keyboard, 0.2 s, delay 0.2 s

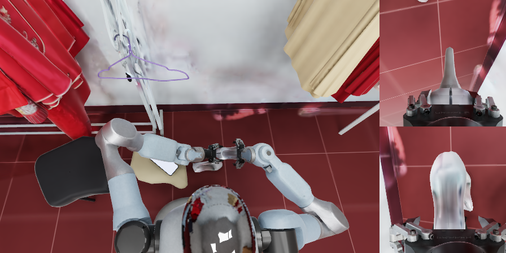R 229 1117 322, -21 93 30, -1 30 -95, 103. L 191 1167 334, 75 63 20, 1 -31 95, 63. Camera 1631, 0 92 39, 100 0 0

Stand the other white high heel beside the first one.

R> d14 r8 s1 i3 e3 j3 L> d7 r4 w4 e2 j3 x40
